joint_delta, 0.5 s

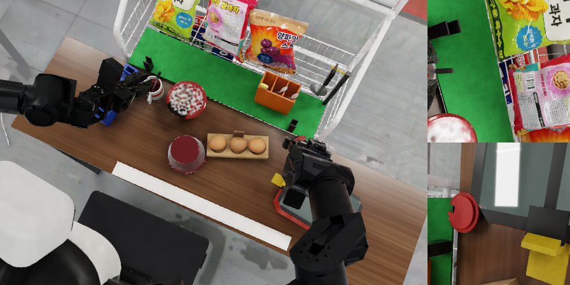R joints 59 -125 -22 -89 54 -17 12, 526 -421 116, 44 2 -90, -4 100 0, 76. L joints -67 48 -97 -113 94 7 51, 526 75 135, 73 -22 -64, -28 -96 0, 15. Camera 175 -279 1249, 22 9 -97, 39 -92 0

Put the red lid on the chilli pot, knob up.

R514492502512503499490501 L500500500500500500500501
